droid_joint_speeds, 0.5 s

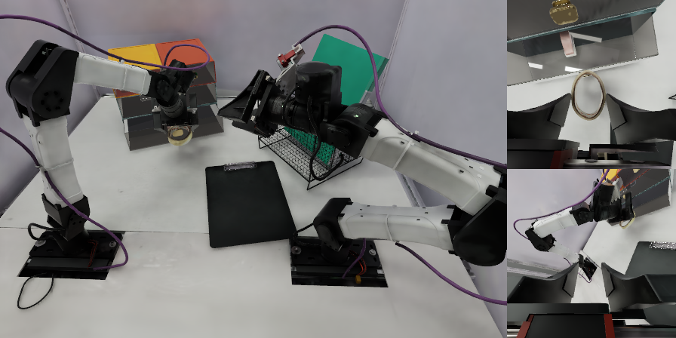R joints 55 31 39 -15 0 48, 128 -71 297, 57 81 -11, 50 -45 -74, 50. L joints -33 102 71 -25 -28 -35, 389 131 93, 68 12 -73, 18 -98 1, 73. Camera -437 -137 637, 76 3 -65, 4 -100 0

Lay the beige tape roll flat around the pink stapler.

[0.00, 0.00, 0.00, 0.00, 0.00, 0.00, 0.46, 0.06, 0.07, 0.08, -0.06, -0.06, -0.10, 0.65]
